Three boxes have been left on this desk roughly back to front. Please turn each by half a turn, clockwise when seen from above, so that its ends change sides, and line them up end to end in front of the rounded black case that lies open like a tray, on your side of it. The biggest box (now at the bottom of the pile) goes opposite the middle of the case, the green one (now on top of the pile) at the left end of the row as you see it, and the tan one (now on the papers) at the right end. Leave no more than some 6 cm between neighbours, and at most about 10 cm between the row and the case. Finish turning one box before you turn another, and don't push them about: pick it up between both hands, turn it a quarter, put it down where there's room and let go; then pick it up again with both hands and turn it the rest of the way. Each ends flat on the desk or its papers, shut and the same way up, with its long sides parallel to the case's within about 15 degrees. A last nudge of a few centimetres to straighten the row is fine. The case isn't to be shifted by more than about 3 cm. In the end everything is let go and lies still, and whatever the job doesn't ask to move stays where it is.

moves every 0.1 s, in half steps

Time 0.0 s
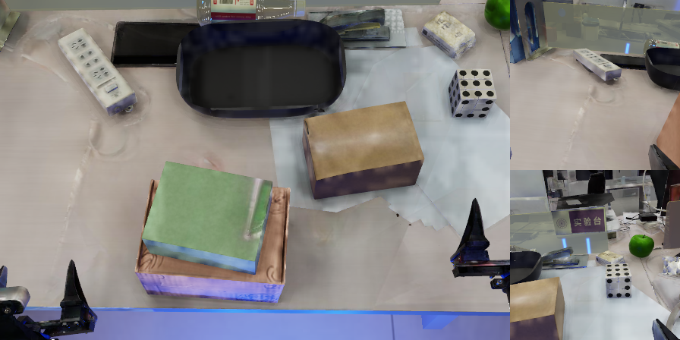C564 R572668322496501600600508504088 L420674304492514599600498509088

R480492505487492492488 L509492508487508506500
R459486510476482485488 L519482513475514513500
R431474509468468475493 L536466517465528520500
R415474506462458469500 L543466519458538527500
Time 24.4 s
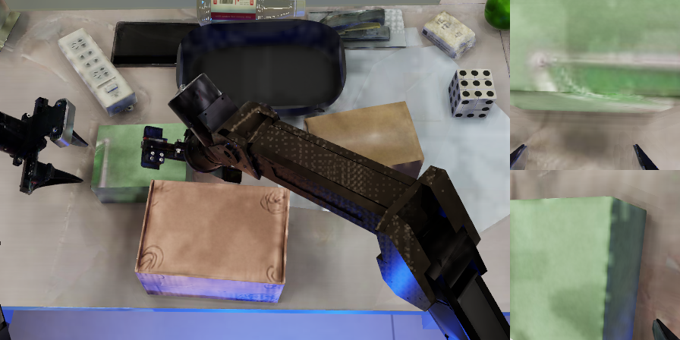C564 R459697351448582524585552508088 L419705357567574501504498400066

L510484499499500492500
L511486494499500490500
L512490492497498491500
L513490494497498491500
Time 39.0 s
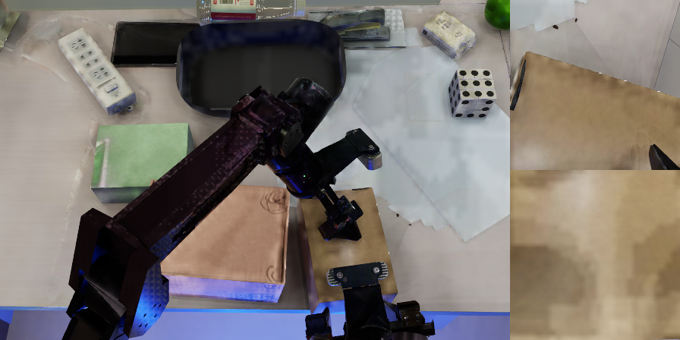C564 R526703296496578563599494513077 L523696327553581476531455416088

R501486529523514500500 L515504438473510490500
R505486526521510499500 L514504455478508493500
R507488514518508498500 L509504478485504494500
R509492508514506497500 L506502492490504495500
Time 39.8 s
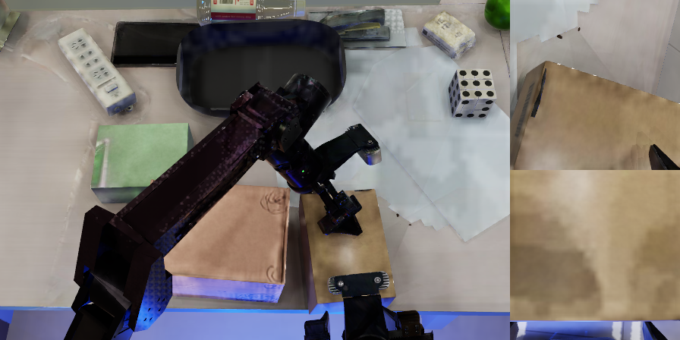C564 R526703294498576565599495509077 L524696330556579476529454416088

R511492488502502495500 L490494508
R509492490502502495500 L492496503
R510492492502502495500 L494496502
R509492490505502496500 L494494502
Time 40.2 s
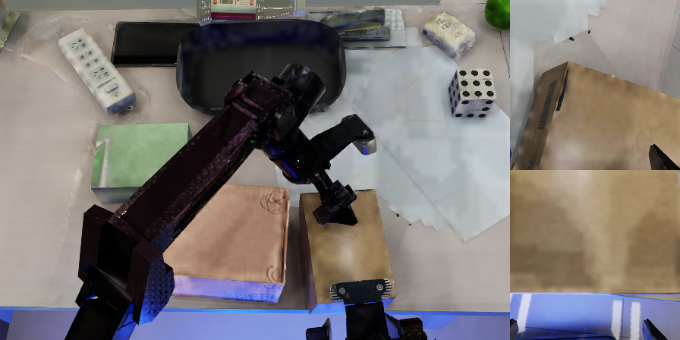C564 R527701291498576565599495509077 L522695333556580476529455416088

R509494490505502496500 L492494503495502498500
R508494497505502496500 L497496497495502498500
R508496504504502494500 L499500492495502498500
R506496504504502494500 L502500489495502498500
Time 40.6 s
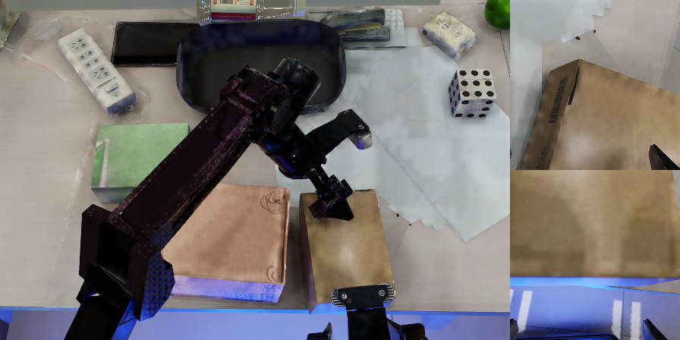C564 R527701290498576565599495509077 L521695334556580476530454416088

R506498504505502496500 L503500490495502498500
R506500504 L504496492
R506500506504500494500 L504494492
R508500506504500494500 L504496492
R508500504504500494500 L504496492
R508500504504500494500 L506496492
R508500506504500494500 L505496490
R508500506504500494500 L503496490
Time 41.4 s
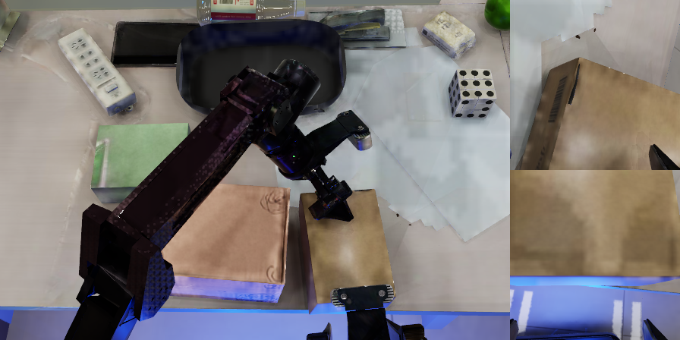C564 R527700290498576565599495509077 L521695334556580476530454416088

R508500506504500494500 L504496492
R506500506502500495500 L504496492
R506500506504500494500 L504496492
R506500504502500495500 L503496490
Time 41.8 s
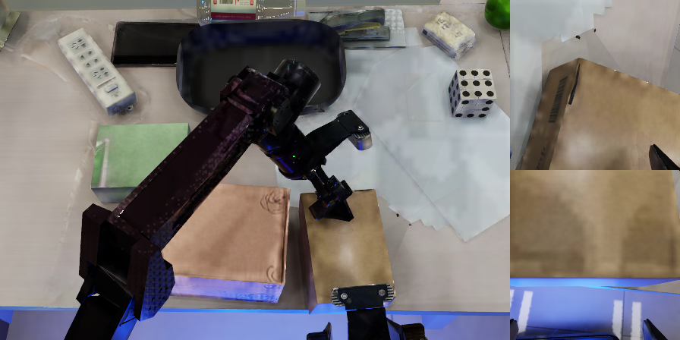C564 R527700290498576565599495509077 L521695334556580476530454416088

R508500504 L503496490
R508500504504500494500 L503498490
R508500504504500494500 L503498490
R508500504504500494500 L503496490
R530490500490486497511 L499474496513500495488
R550478498479472501511 L492454501532496493488
R566466503468448498507 L487424498553484488493
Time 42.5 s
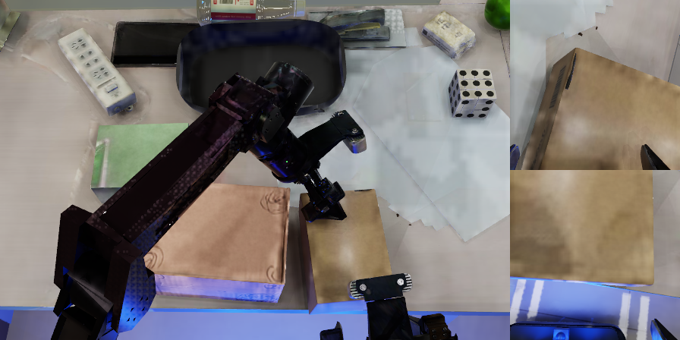C564 R532696290487581557598502518086 L518691333557581487531464412077

R575460508465428491500 L486412490564474484500
R562458540480408484500 L489424461559460486500
R545460563492394484500 L488440441550448485500
R513466574507386489500 L494464434532446489500
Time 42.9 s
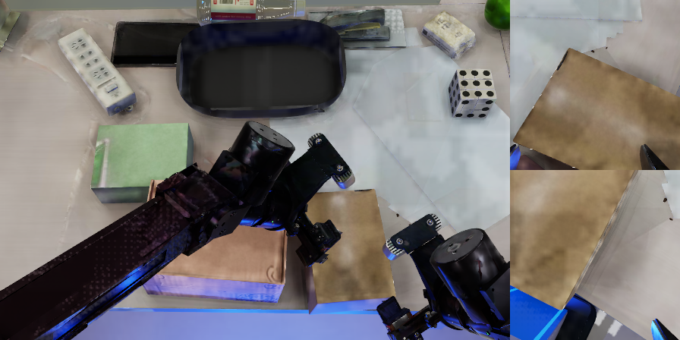C564 R544688301470588536580503560087 L514679322559575529551493415077

R490474571515384495500 L502476442520448491500
R476484565517388501500 L505490446508448493500
R474488566518392502500 L507498445502446495500
R473492564516396505500 L513504445499442498500
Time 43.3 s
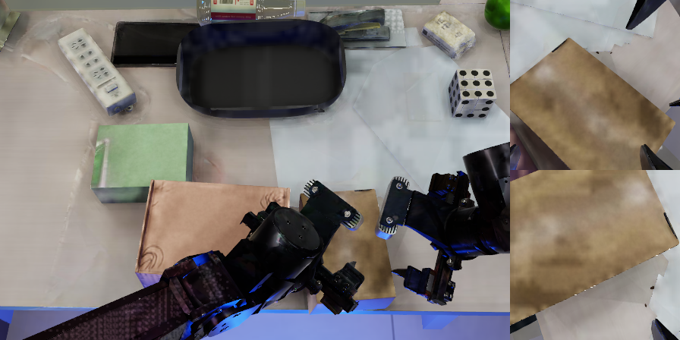C564 R542685316453586518526494596087 L516677310548571551575497434077

R474496562515398506500 L515510444498438501500
R475502557508400506500 L515518446496434506500
R476506553505402502500 L517522450496432508500
R476506542500410500500 L512524456498436511500
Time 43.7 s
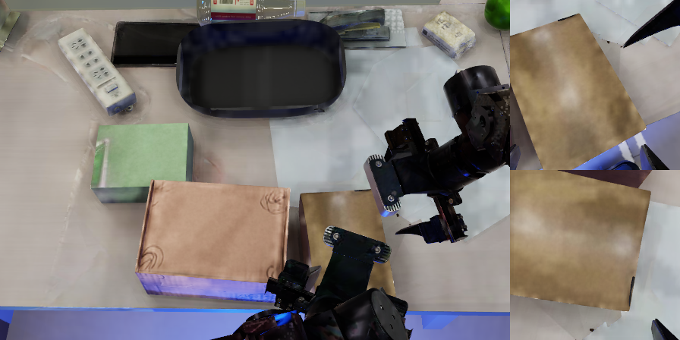C564 R537685330449586494467487593087 L522679299524573564594499467077

R477506533496418499500 L508524461500438513500
R481506524492430496500 L504520467503446514500
R485508518493438492500 L499518471503454516500
R489506510491450492500 L495512479503462516500
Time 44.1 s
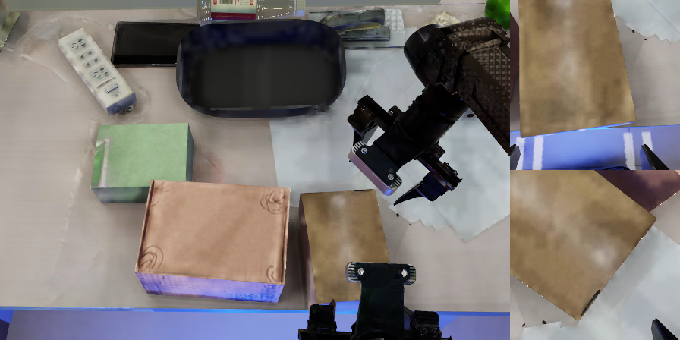C564 R533685339459588474430488571087 L526683293498574567600505497077

R491504505491460492500 L492510482503468516500
R496504495490478495500 L489504491504482511500
R500502487490490497500 L486502496503492509500
R502502487491498499500 L490496501504498505500
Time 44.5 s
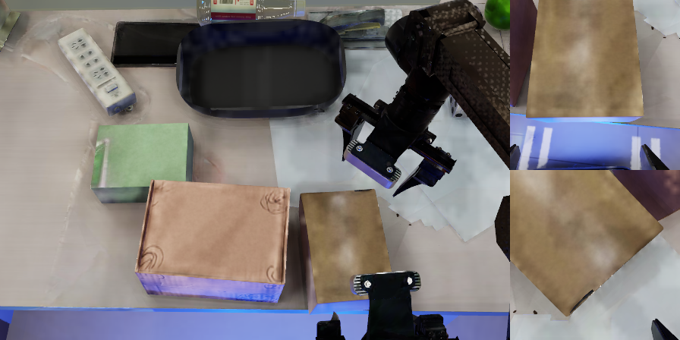C564 R532685340465588468421491561087 L525684291488574567599509508077

R501504489494500500500 L492498503504500505500
R501504489494500500500 L492500503504500505500
R501504489494500500500 L492498503504500505500
R501502491494500500500 L492498503504500505500
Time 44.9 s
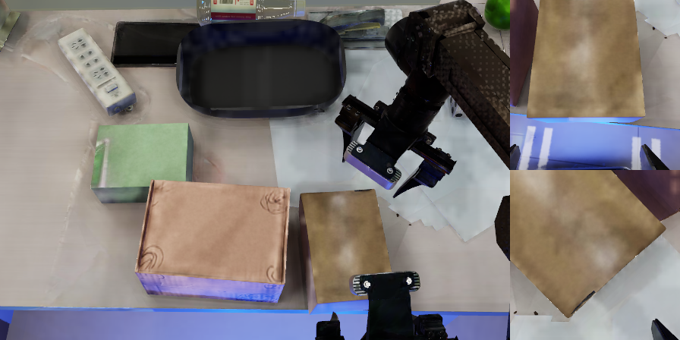C564 R532686340466588468421491561087 L525684291488573567599509508077

R501500491494500500500 L492498503504500505500
R499500492494500500500 L492498503
R499500490494500500500 L494498502
R501502489494500500500 L494500502
R501502489494500500500
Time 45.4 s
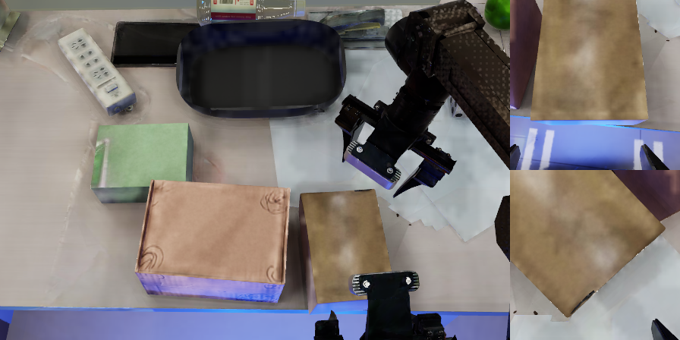C564 R532686340465588468421491561087 L525684291487573568599510508077

R501502491494500500500
R501500491494500500500
R499500492494500500500
R499522490494500500500 L498524501499500504500
R498544488491500499500 L497546503498500507500
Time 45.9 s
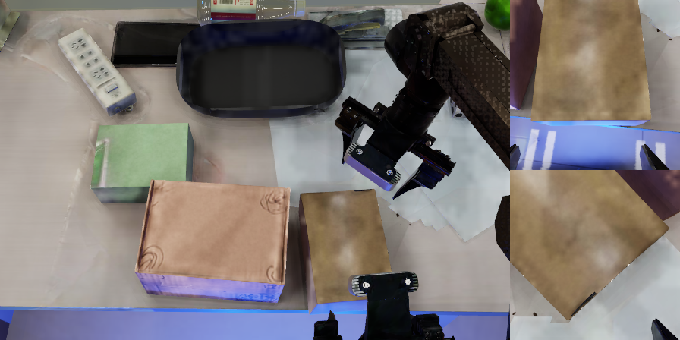C564 R532688339466588468421491561087 L524686291486572568599512508077

R498562488494500500500 L499568504498500505500
R497572491 L503574503
R497550492 L504550505
R496542489 L504540507
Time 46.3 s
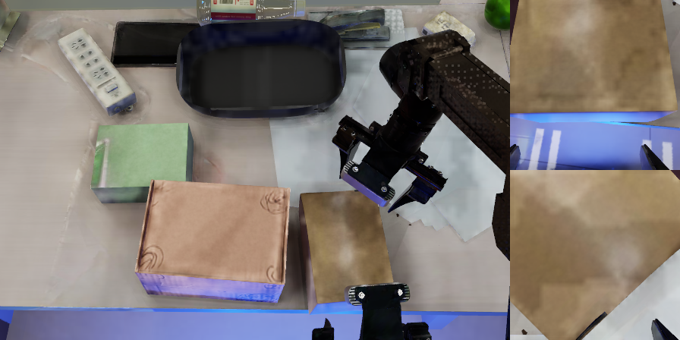C564 R532698339466588468421491560087 L524697292484572567599514508077

R496542482494502500500 L504542511
R492532463491500499500 L501534527
R489516449489500498500 L499514540500500500500
R496498432480498496500 L497492547508498499500
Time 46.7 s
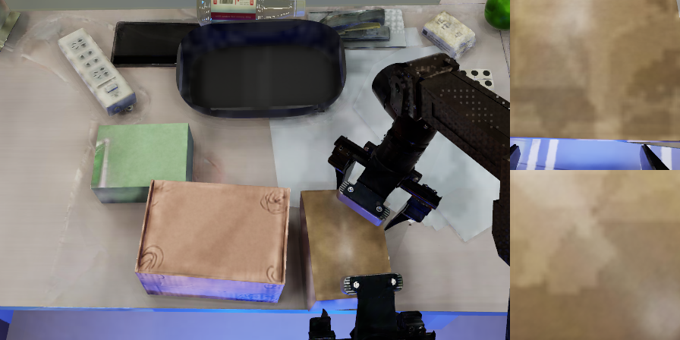C564 R531703333467588466420493560087 L523702297484572567599513509077

R506492424471498495500 L493484549513496500500
R513478426467498496500 L497468546515498499500
R515464427465500497500 L498454551516500499500
R531450437466512499500 L510438560518510496500
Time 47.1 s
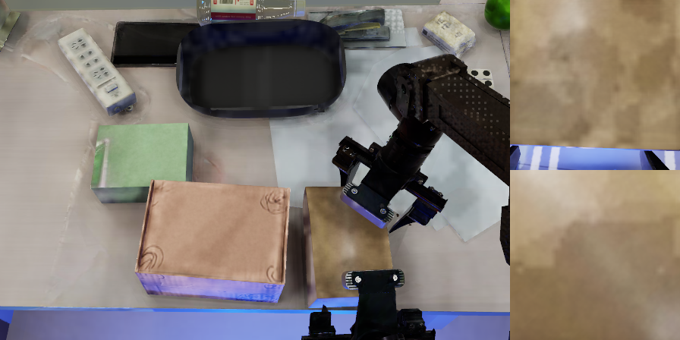C564 R533701332467588467422494562088 L524701297486573567599515505077

R546444444466522501500 L519422569519518494500
R556448447465532503500 L529422579520528491500
R555456450464538506500 L530430583518534492500
R547464452465540510500 L532436586520536489500
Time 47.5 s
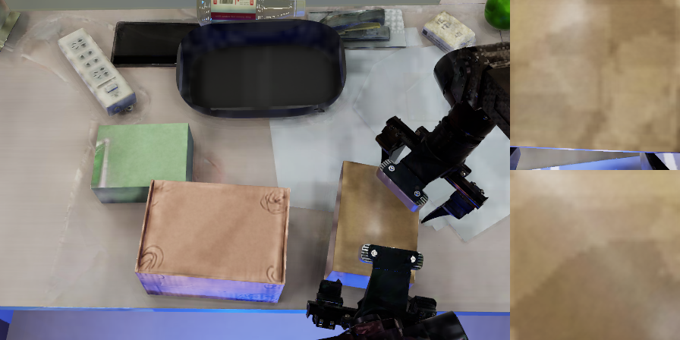C564 R546694335460588475438494578088 L529694303503574567597513482077

R539466453466540512500 L533436586519536487500
R529470454468538513500 L533438586518536485500
R519474457470538517500 L536438587518536485500
R509478459472536518500 L536438587519536483500
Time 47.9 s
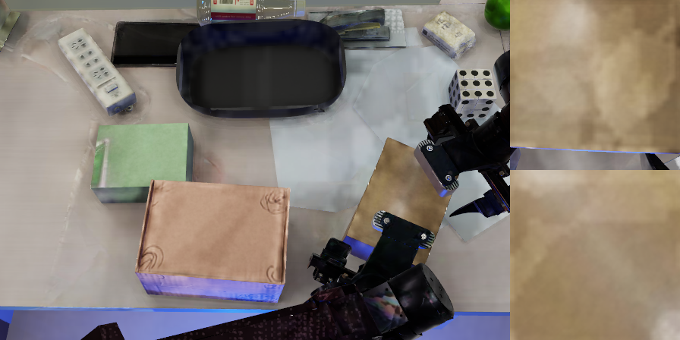C564 R558691337454588485461495592088 L532691311521574563589513455077

R504478461474536522500 L538436586519538481500
R493480462474536524500 L539434584520538478500
R488482464475536525500 L541434583520540478500
R479484469477534527500 L542434581520542478500
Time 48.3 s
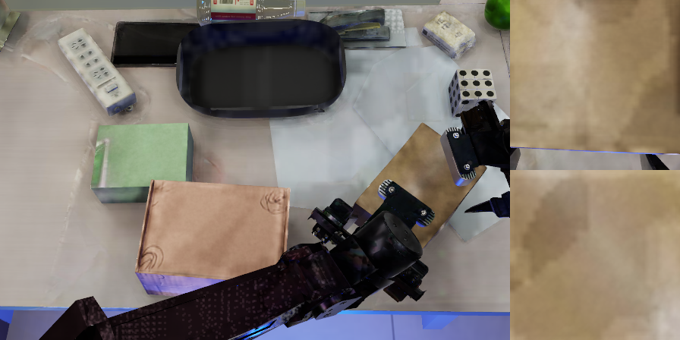C564 R566691339451587497485495599088 L534690321537575555574512434077

R474484473480534528500 L545432582519542476500
R469486477482534529500 L547436581519544476500
R463488479483534531500 L547438577521546476500
R454488484484534533500 L547442575519548476500
